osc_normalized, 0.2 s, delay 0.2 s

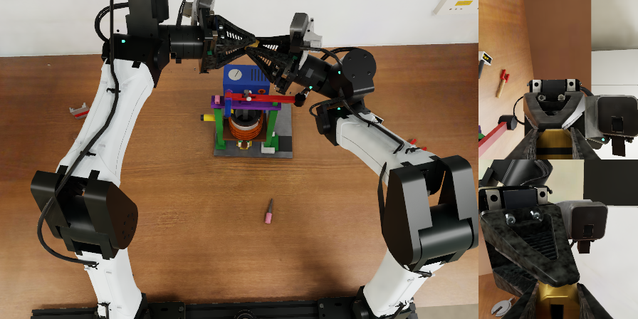R 478 -14 333, 37 91 19, 93 -37 -3, 24. L 482 -2 338, 13 -97 -18, -6 -19 98, 24. Camera 70 30 787, 37 -2 -93, -3 -100 1

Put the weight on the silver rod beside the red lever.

[-0.003, -0.005, 0.012, -0.001, -0.012, -0.010, 1.00, 0.000, 0.000, 0.000, 0.001, 0.000, 0.012, 0.25]
